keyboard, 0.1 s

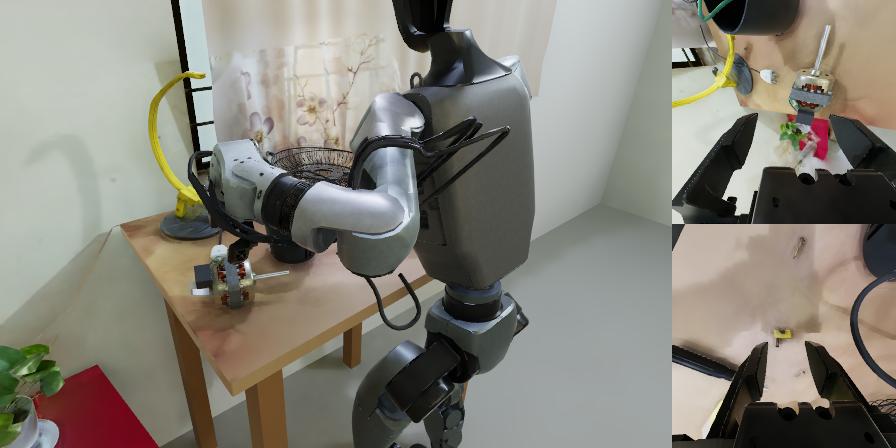R 73 421 822, -6 95 -31, -97 1 22, 40. L -155 322 566, -25 82 52, 32 57 -75, 80. Camera 461, 0 47 88, 100 0 0

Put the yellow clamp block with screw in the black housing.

R> f7 s2
